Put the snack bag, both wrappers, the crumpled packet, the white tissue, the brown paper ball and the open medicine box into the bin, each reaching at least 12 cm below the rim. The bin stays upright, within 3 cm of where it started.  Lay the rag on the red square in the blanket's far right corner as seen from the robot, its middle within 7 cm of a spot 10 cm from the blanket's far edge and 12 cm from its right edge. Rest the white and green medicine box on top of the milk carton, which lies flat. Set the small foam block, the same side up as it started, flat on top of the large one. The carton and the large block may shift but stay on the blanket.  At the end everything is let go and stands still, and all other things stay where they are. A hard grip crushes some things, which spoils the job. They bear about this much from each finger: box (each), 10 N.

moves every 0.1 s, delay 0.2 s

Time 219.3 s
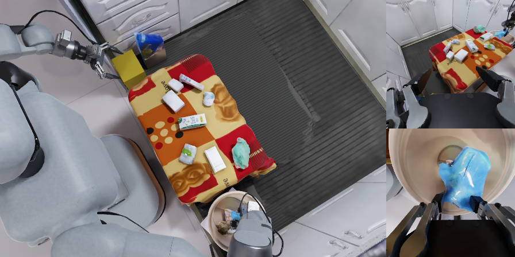C578 R551813205497598480599500485051e530650210 L433746369579562496494501400101e306655331

R496537503505500499490e496535489
R495538505505501499490
R495538506504500499490
R496537505504500498490
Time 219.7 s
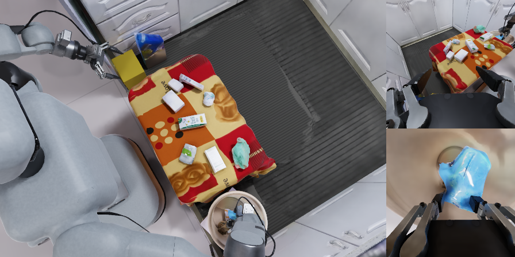C578 R549827205498599485599500485051e529664208 L433746369579562496494501400101e306655331

R495537506505500498490e491536496
R494537504505500499490e489536495
R496533504504500499490
R497527503503500499490
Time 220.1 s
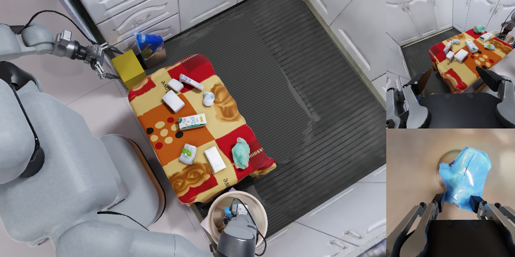C578 R547842208500600492599499485051e527677208 L433746369579562496494501400101e306655331

R498522505
R499515502502500499490
R500512503
R500511502
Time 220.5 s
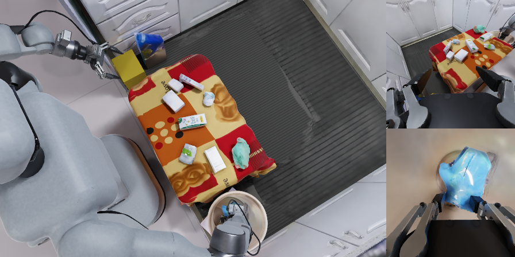C578 R545852209500600496599499485051e523688209 L433746369579562496494501400101e306655331

R499511504502500500490
R499509503e494510496
R500507501
R500506502
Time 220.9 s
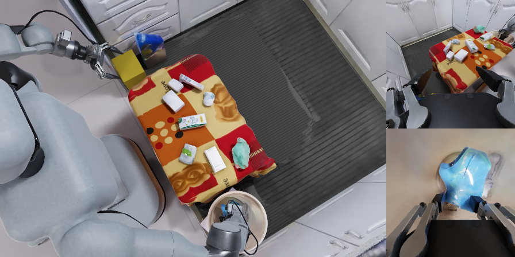C578 R544856210501600498599499485051e521692209 L433746369579562496494501400101e306655331

R500506501501500499490
R499507503
R499506501
R501503502501500500540
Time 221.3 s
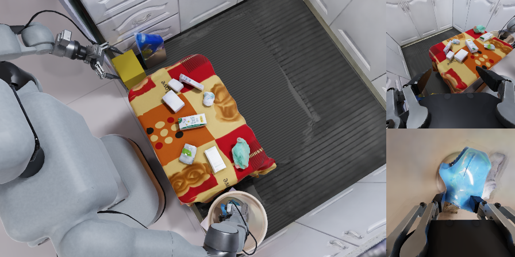C578 R544858210501600499599499485050e519695208 L433746369579562496494501400101e306655331

R501501502501500500540
R501500502500500500531
R501500501500501500513
hold
